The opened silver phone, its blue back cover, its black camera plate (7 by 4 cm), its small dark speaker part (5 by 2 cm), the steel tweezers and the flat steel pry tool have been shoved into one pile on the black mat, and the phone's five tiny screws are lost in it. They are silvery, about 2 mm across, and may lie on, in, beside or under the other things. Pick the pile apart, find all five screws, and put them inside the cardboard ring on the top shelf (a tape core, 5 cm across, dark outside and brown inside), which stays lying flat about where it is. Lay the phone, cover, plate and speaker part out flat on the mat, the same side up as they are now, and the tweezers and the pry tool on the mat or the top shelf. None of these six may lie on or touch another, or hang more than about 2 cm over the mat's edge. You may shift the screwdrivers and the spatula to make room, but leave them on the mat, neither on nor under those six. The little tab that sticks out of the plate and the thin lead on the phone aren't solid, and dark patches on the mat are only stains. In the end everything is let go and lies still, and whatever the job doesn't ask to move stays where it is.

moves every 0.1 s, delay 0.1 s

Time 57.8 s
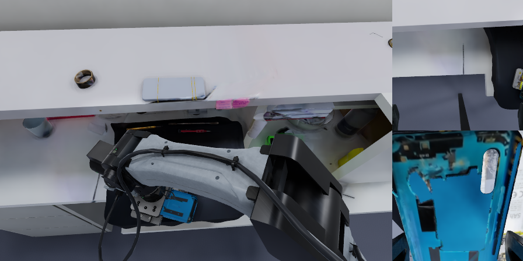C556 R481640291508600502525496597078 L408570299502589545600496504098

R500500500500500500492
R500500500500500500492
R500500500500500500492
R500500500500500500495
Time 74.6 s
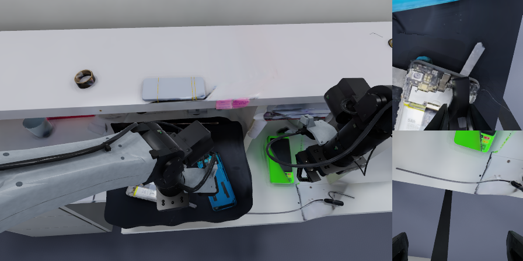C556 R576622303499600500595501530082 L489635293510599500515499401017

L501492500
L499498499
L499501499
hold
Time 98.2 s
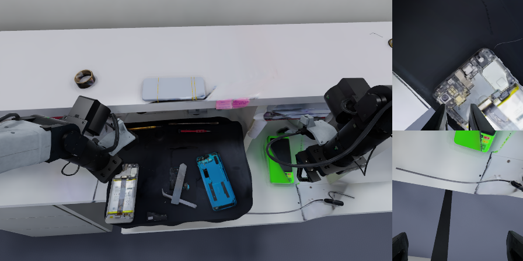C556 R576622303499600500595501530082 L446639310516597519579499438020

hold
L498502499499500501493
L497505498498500502493
L497506498
L497508497497500502500
L497508497497500502500
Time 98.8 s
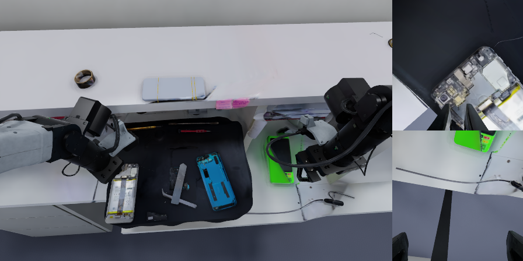C556 R576622303499600500595501530082 L446640310516597518579498438014

L497507497498500502500
L497507497498500502500
L497508497497499502500
L497507498497499502500
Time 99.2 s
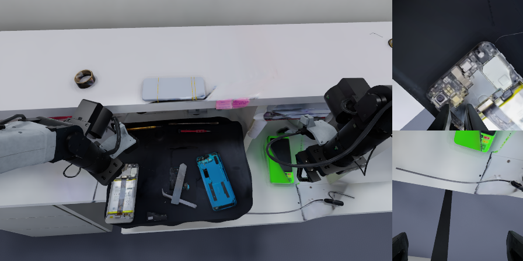C556 R576622303499600500595501530082 L446642309515598515578497438014

L497507498497499502500
L500500500500500500500
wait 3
L500500500500500500495
L500500500500500500495
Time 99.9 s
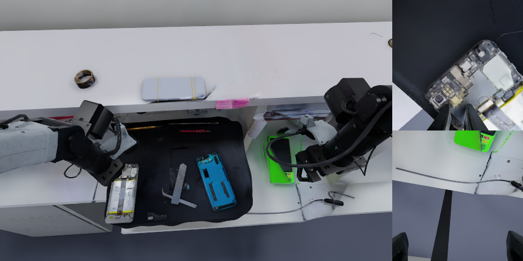C556 R576622303499600500595501530082 L446643308515598514579497438012

L500500499500500500495
L500500499500500500495
L500500499500500500495
hold
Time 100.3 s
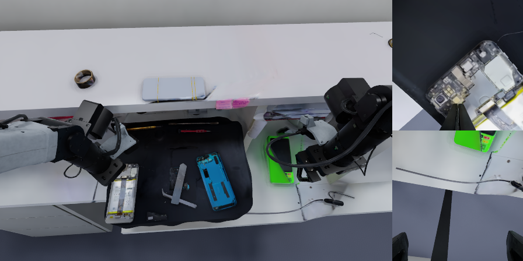C556 R576622303499600500595501530082 L446643309515598515579497438001

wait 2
L500490501503500499508
L499480502507500498500
L498473502509500497500
L498467505511500496500
L498475505509500497500
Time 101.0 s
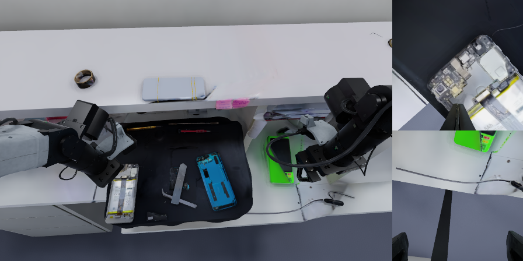C556 R576622303499600500595501530082 L445639308517597519579499438001

L499485503505500499500
L500492502
L500493503
L500493503
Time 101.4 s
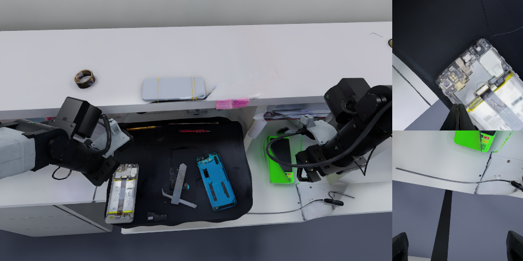C556 R576622303499600500595501530082 L445636308518596523579500438001

L500493503
L500493503
L500494503
L500496503
L500497502
L500497503
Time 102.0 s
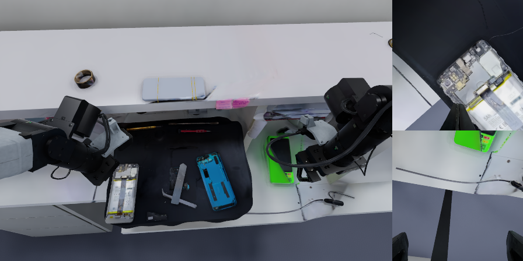C556 R576622303499600500595501530082 L445635308518595524579500438001

L500497503
L500497503
L500497503
L500498503
L500498503
L500498503
L500498503
L500498502
hold
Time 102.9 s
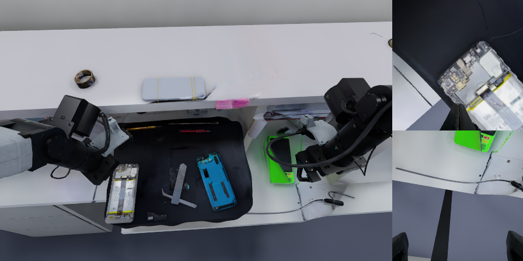C556 R576622303499600500595501530082 L445634309518595524579501438001

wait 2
L493473495502499501500
L487446490504497501500
L485425500509496501500
L485419511511496501500
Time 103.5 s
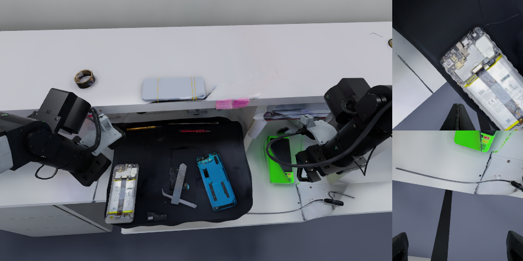C556 R576622303499600500595501530082 L442624305517596524580502440001

L485427524508496503500
L486432534506496503500
L487443549506496503500
L486459557504496504500
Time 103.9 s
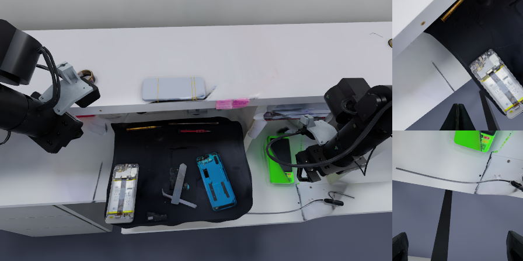C556 R576622303499600500595501530082 L438594313515592537582509444001

L485480563502496504500
L485494567501496504500
L484503569501496504500
L484508571501497504500
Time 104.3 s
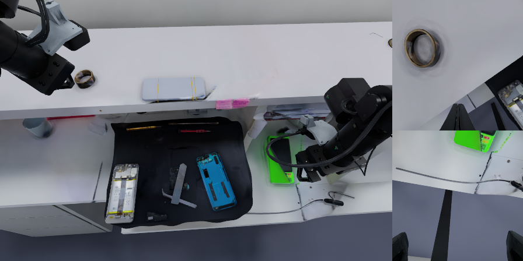C556 R576622303499600500595501530082 L433581335510589545585516450001

L490520549497498503500
L495532527493499502500
L499533510492500501500
L500528507493500501500
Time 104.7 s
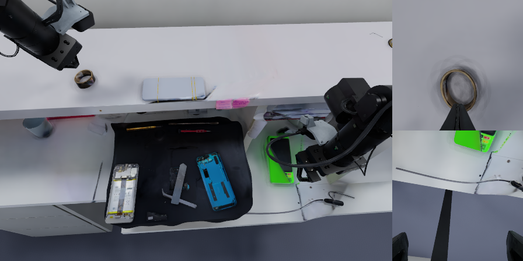C556 R576622303499600500595501530082 L430584350507589545586518452001

L500523505494500501500
L500522505495500501500
L500520504495500501500
L500519503495500501500
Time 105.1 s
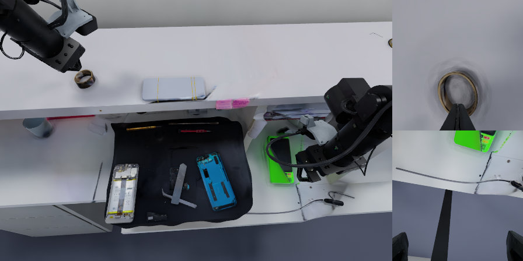C556 R576622303499600500595501530082 L430586350506590543586517451001

L500518503496500500500
L500518503496500500500
L501518503495500500500
L500517503496500500500
L500512502497500500500
L500504500
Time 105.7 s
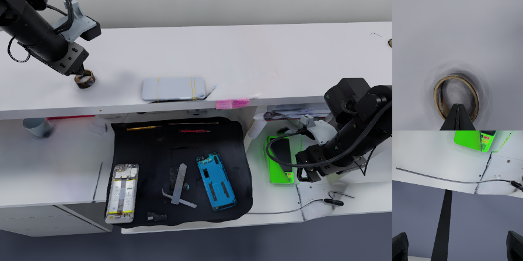C556 R576622303499600500595501530082 L430590351506591540586516451001

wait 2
L498504502
L495506505498500501500
L495510505
L497512505497500501500
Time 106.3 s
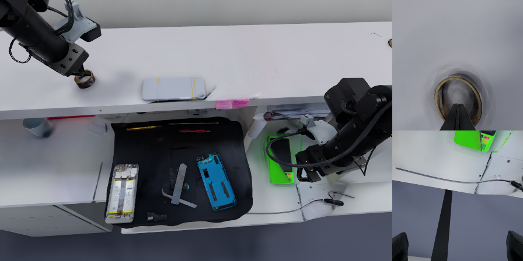C556 R576622303499600500595501530082 L429591352505592539586516451001

L500507503
L501504502
L501501502500500500514
L500500501500500500508
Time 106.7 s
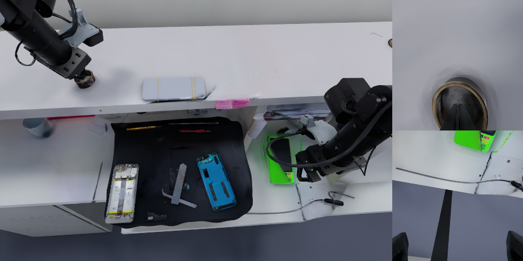C556 R576622303499600500595501530082 L428594352505593536586515450004

hold
hold
hold
hold
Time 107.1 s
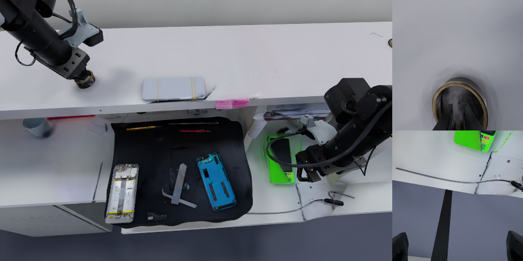C556 R576622303499600500595501530082 L428594352505593536586515450008

hold
L500488500503500500500
L500478498505500500500
L498473493506500500500
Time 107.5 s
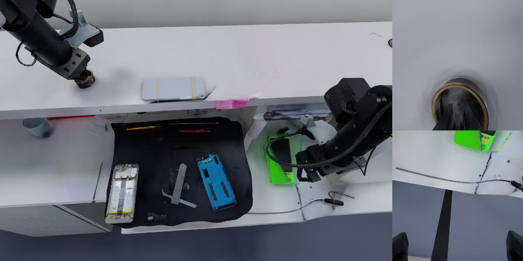C556 R576622303499600500595501530082 L428594353505593537586515450008

L496471487507500500500
L496472487506500500500
L496476488506500500500
L498484492504500500500
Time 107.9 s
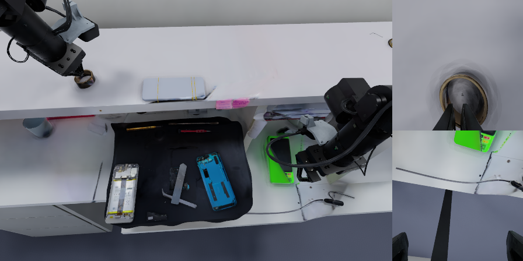C556 R576622303499600500595501530082 L428590352505591540586517451008

L499491492
L499492493
L499492493
L499491494
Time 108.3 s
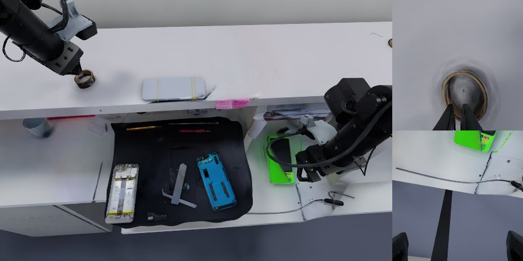C556 R576622303499600500595501530082 L427589351505591541585517451008

L500492496
L500496498
hold
L500503500
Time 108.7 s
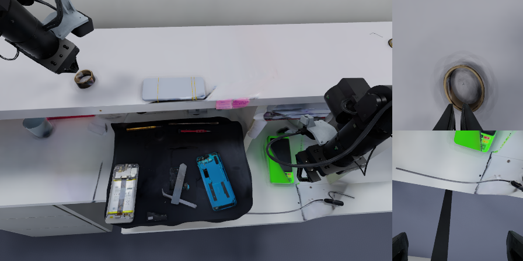C556 R576622303499600500595501530082 L427586350505590543585518451008

hold
hold
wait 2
L505500470497507501500
L510499439494514502500
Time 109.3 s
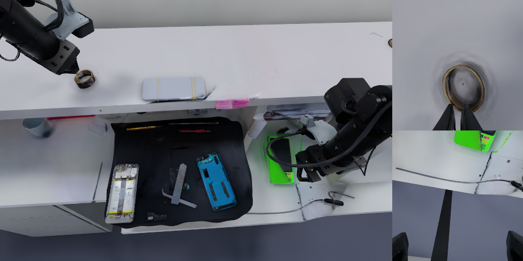C556 R576622303499600500595501530082 L427587348505591542585518451008

L517496421493520503500
L524493419494524502500
L543514432493526502505
L557536444490527502505
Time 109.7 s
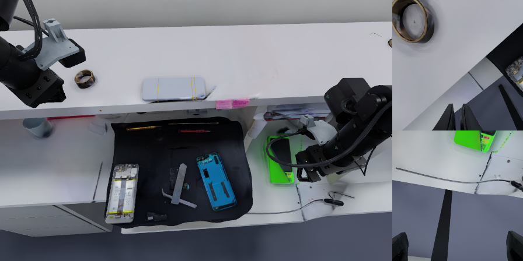C556 R576622303499600500595501530082 L429586324507594535576518437009

L568556458488527502505
L571564465488525502500
L573563472489522503500
L573562476489520504500
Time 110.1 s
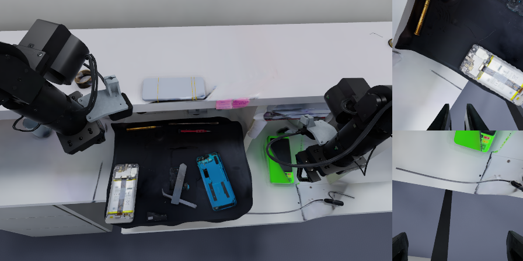C556 R576622303499600500595501530082 L451602311513596523552513416014

L573563485489517505500
L571564490489515507500
L572561495490515507505
L576554501493515506505
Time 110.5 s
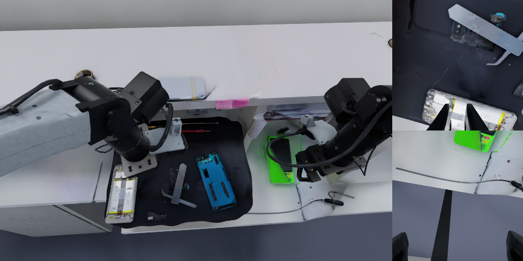C556 R576622303499600500595501530082 L475622306511599509531505405015

L553539503496510504500
L527531500496504504500
L509522500496500504500
L507518502497500503500
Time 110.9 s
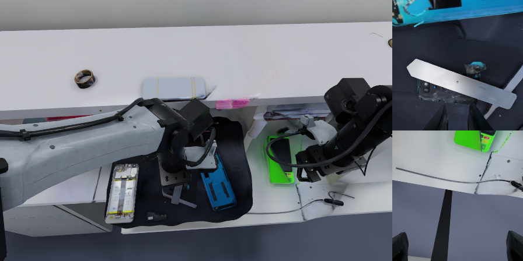C556 R576622303499600500595501530082 L489636306506600502520500402019

L507515501497500503500
L507512501498500502500
L507509501
L507507501
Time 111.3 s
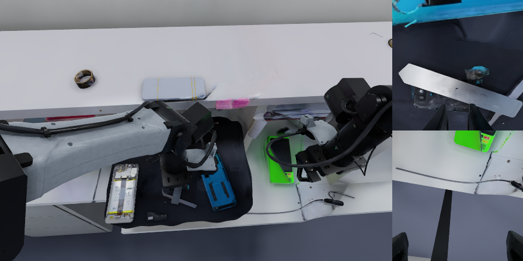C556 R576622303499600500595501530082 L489639306504600500520499402019

L507507501
L507507501
L507507501
L507507501
L505505501
L504502500
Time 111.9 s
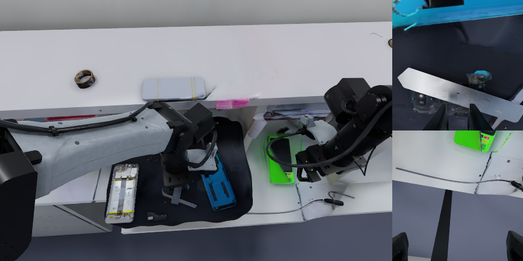C556 R576622303499600500595501530082 L489640306503600499520498402019

L504500500
L502500499
hold
hold
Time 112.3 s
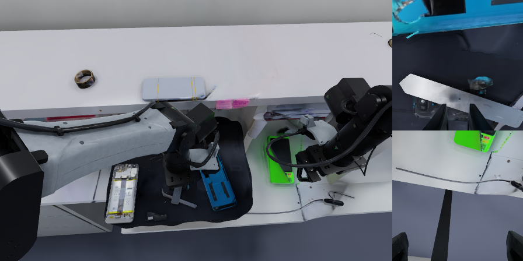C556 R576622303499600500595501530082 L490640306504600499520499402019

hold
L500503500499500501494
L501506500499500500494
L501506501
L500506499499500501500
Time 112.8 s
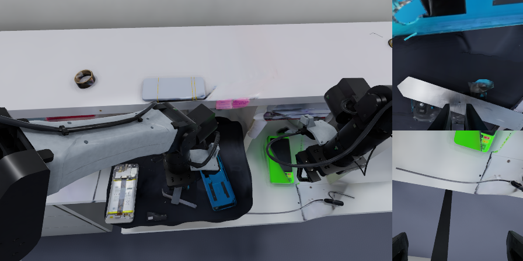C556 R576622303499600500595501530082 L490641306503600499520498402013

L499507499
L499507499
L499506499499500501500
L498508498498500501500
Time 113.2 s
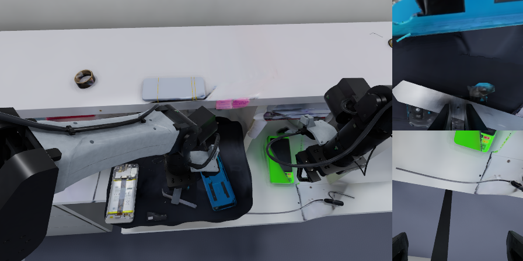C556 R576622303499600500595501530082 L490643306502600498520497402013

L498508498
L498508498498500502500
L497510497498500502500
L500500500500500500500
